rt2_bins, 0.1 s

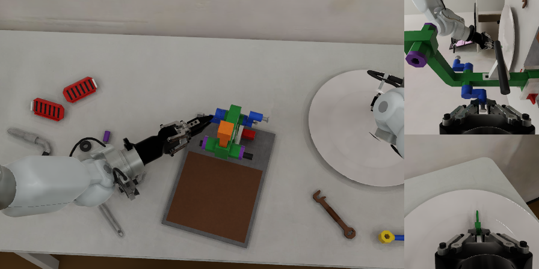R 712 -412 35, 52 -22 -83, -36 -93 3, 10. L 586 23 140, 56 -83 -1, 0 1 -100, 16. Camera 113 -1 1092, 42 3 -91, 8 -100 0

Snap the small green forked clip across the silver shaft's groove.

0 129 128 133 128 128 128 255 128 128 128 128 128 128 255
